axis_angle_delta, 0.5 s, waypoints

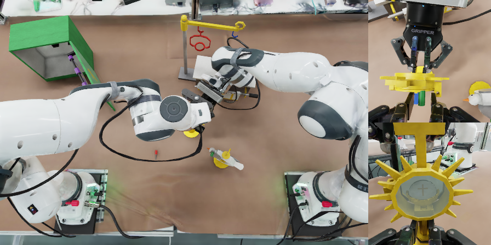R 282 11 112, -71 59 -37, 64 77 0, 17. L 241 19 195, 21 -14 -97, -55 -84 0, 26. Camera -38 26 1051, 32 2 -95, 0 -100 -2

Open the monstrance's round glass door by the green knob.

right position: 0.0 0.0 0.0; gripper: 0.0
left position: 0.1 0.1 0.0; rotation: -0.03 0.04 1.00 0.1; gripper: 0.0
